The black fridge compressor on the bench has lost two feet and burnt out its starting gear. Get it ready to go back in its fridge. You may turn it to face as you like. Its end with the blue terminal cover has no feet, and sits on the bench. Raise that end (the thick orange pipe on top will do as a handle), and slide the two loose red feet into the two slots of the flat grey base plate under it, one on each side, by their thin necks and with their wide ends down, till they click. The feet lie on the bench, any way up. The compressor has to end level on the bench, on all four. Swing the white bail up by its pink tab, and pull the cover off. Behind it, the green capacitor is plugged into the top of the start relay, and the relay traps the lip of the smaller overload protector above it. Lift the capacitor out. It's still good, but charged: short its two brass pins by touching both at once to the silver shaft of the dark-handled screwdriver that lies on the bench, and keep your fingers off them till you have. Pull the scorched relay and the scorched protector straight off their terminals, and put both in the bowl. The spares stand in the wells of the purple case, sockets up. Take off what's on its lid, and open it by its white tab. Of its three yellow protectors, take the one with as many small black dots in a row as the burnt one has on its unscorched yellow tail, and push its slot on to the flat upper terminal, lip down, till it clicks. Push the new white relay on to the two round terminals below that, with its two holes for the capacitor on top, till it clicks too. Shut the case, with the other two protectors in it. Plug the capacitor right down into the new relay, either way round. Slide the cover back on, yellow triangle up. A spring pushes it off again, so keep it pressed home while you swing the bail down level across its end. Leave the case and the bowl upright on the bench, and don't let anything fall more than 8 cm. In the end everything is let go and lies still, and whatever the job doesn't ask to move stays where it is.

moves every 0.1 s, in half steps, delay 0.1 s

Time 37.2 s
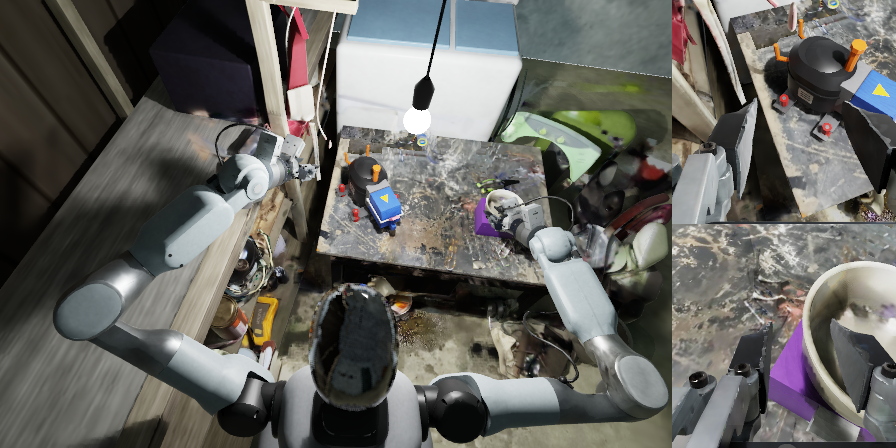C558 R631764429482561577594486532034e653709279 L489701423536565567587502451050e399659306

R502524522500500500466
R505512509500500500466
R507504502500502500476
R500504500498500501492
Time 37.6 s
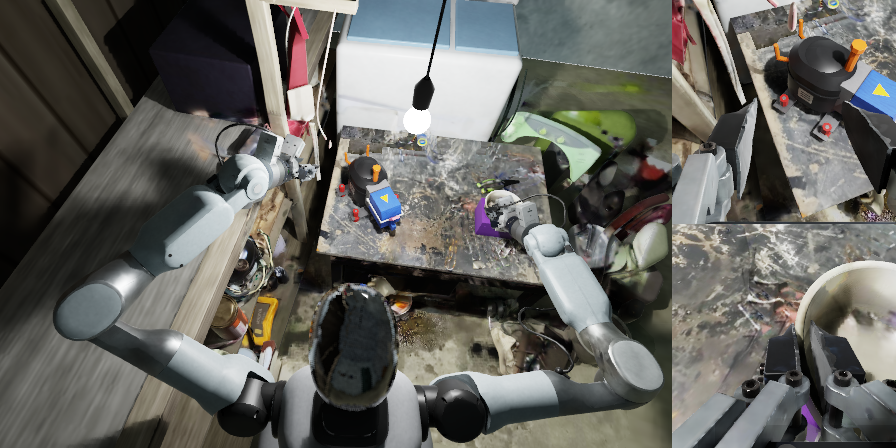C558 R631767433483561577594486532009e652706285 L489701423536565567587502451050e399659306

R500496500498500501492
R502488499500500500492
R502480499
R501474502
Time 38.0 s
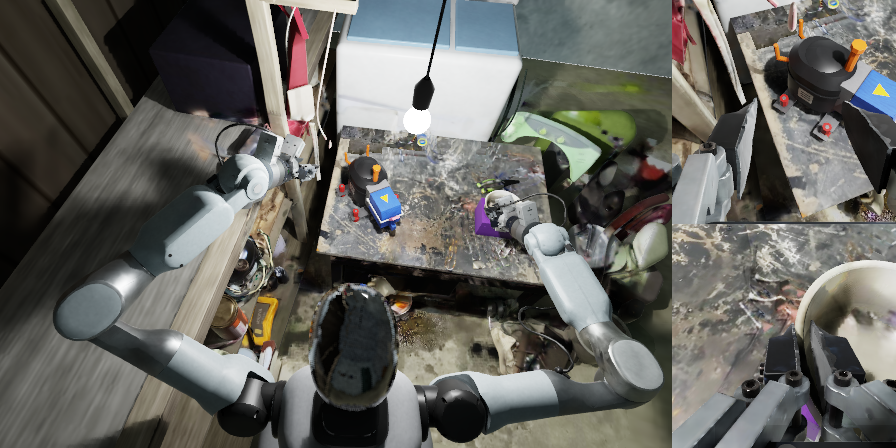C558 R631768432482562576594487532009e652706285 L489701423536565567587502451050e399659306

R502476506
R500480506
R502486506
R502486506
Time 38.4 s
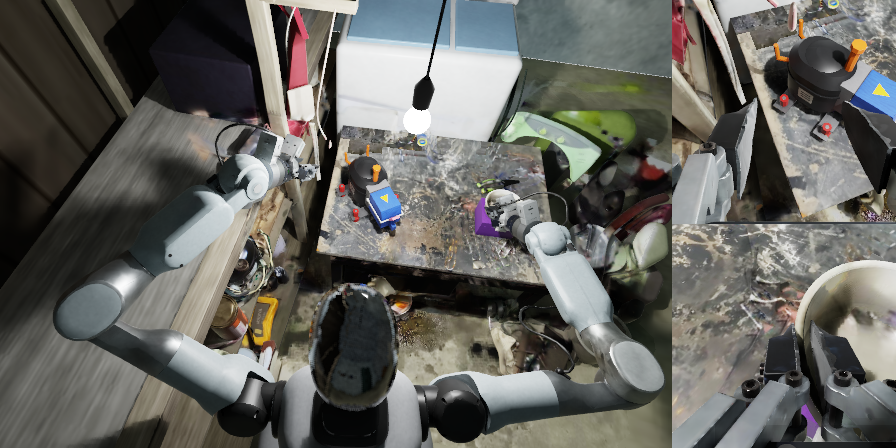C558 R631766432482563576594487533009e652706284 L489701423536565567587502451050e399659306

R502486506
R502486506
R503490503
R502494501
hold
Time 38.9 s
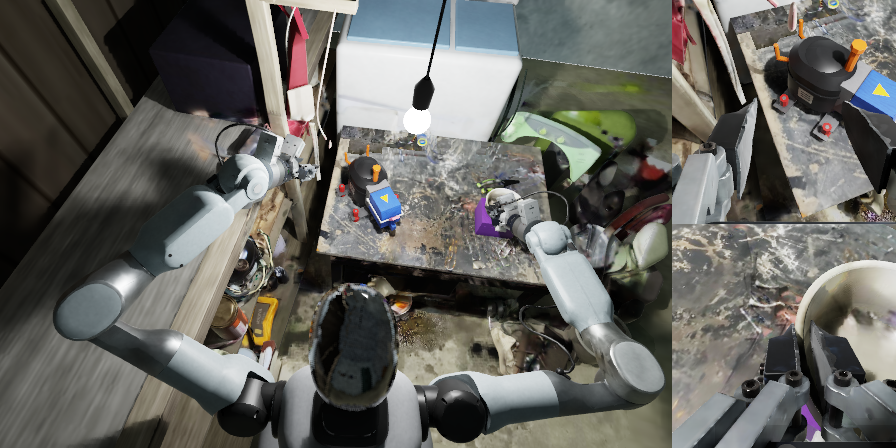C558 R631765432482562577594487532009e652706284 L489701423536565567587502451050e399659306

hold
hold
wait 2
R490486509
R480470516
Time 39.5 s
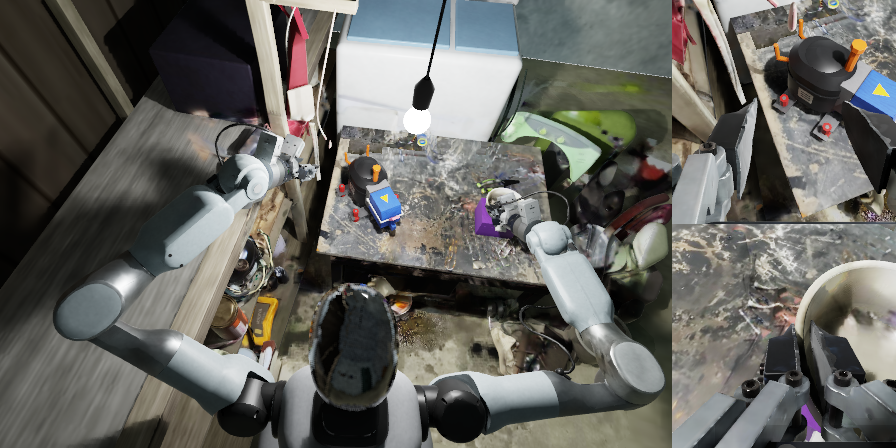C558 R631764433483562577594486532009e652706285 L489701423536565567587502451050e399659306

R444470543
R416482564
R396510572
R400526573
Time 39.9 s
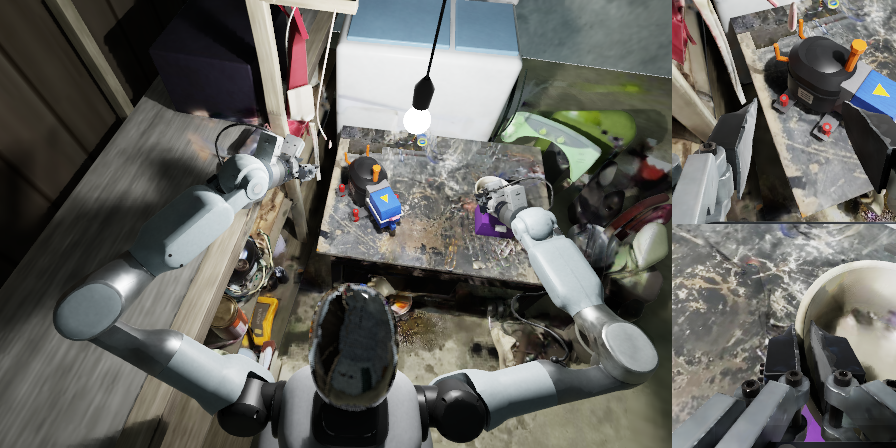C558 R622759441483561577594487531009e650701293 L489701423536565567587502451050e399659306

R409552568
R415566566e452484599
R433576550e455496584
R452576537
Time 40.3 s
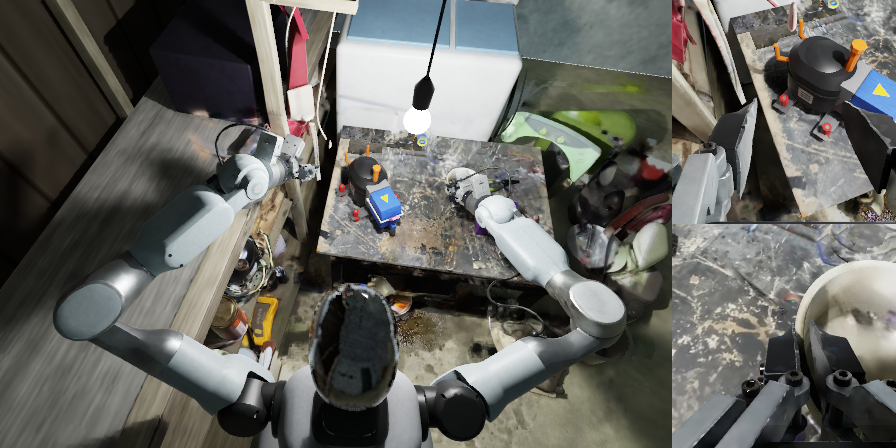C558 R600767457482560578594487532009e641697314 L489701423536565567587502451050e399659306

R482576518
R495572506
R504562499
R503554497
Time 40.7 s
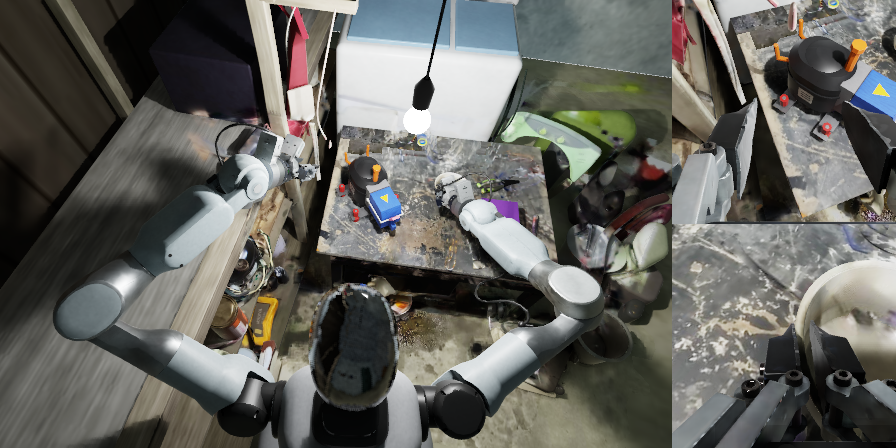C558 R595780461482561577594487532009e637700323 L489701423536565567587502451050e399659306

R501540498
R503532497
R503522497498500499522
R503514497498500499522
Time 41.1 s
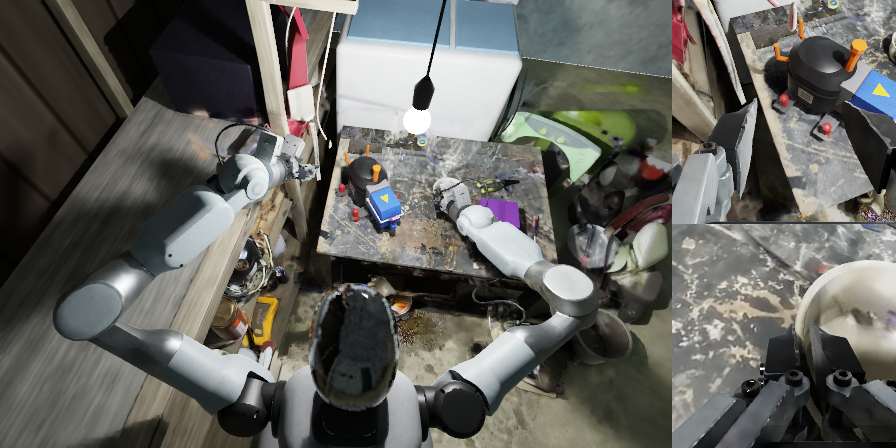C558 R595786461482561577594487532010e636702324 L489701423536565567587502451050e399659306

R501510498498500501518
R501512496498500501507
R500512494
R498512494
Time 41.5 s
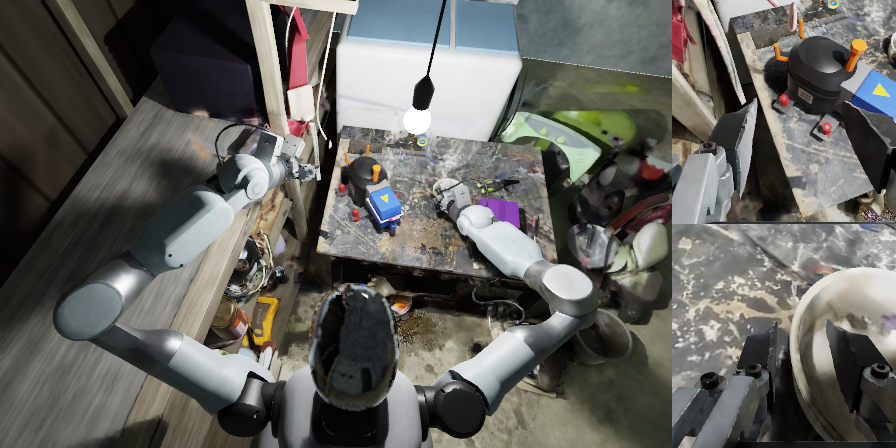C558 R596786461482561577594486532029e636702325 L489701423536565567587502451050e399659306

R499510496
R499508496
R499504498
hold
